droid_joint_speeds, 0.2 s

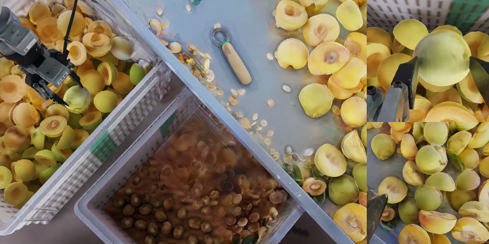R joints -57 -48 7 128 124 -18 -2, 422 -331 159, 55 15 -82, 27 -96 1, 101. L joints 136 40 -46 -88 -46 -19 32, 371 282 -156, -6 -47 -88, -99 13 0, 49. Camera 207 -72 767, 23 11 -97, 45 -90 0

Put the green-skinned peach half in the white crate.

[0.00, 0.00, 0.00, 0.00, 0.00, 0.00, 0.00, 0.00, 0.21, 0.07, -0.06, 0.12, 0.00, -0.05, -0.09, 0.55]
